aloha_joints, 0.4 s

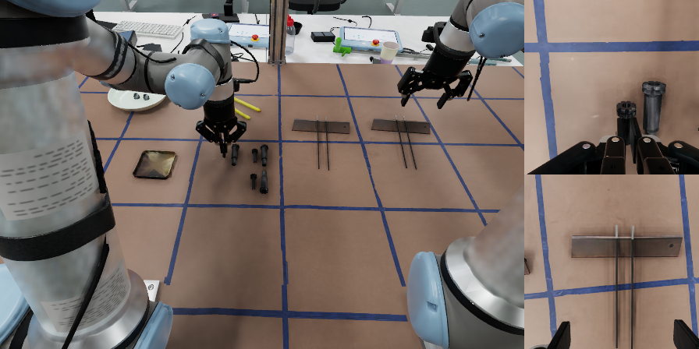R joints 76 -83 113 -128 -88 -9, 544 -362 143, 12 -1 -99, -9 -100 0, 89. L joints -100 -108 -117 -46 90 -10, 478 154 40, 0 0 -100, 1 -100 0, 8. Camera -90 41 591, 65 1 -76, 2 -100 1
[-1.746, -1.890, -2.037, -0.801, 1.573, -0.182, 0.09, 1.328, -1.440, 1.975, -2.232, -1.542, -0.149, 1.00]

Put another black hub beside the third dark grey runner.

[-1.746, -1.928, -2.056, -0.744, 1.573, -0.182, 0.26, 1.328, -1.440, 1.975, -2.232, -1.542, -0.149, 1.00]
